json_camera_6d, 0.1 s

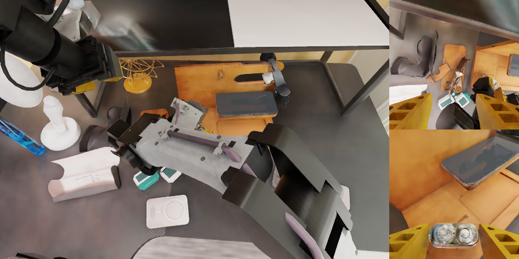R 7 -5 554, 54 -36 76, 80 51 -32, 51. L -181 -97 420, 18 12 98, 95 -29 -14, 47. Camera 552, -3 -52 -85
{"right": {"position": [0.007, -0.005, 0.554], "rotation": [0.270, -0.782, -0.562, 0.798, 0.508, -0.324], "gripper": 0.051}, "left": {"position": [-0.181, -0.097, 0.420], "rotation": [-0.270, -0.948, 0.169, 0.946, -0.294, -0.137], "gripper": 0.047}}

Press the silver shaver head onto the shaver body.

{"right": {"position": [0.009, -0.001, 0.560], "rotation": [0.272, -0.798, -0.537, 0.797, 0.500, -0.338], "gripper": 0.040}, "left": {"position": [-0.181, -0.098, 0.420], "rotation": [-0.270, -0.948, 0.168, 0.946, -0.294, -0.137], "gripper": 0.048}}
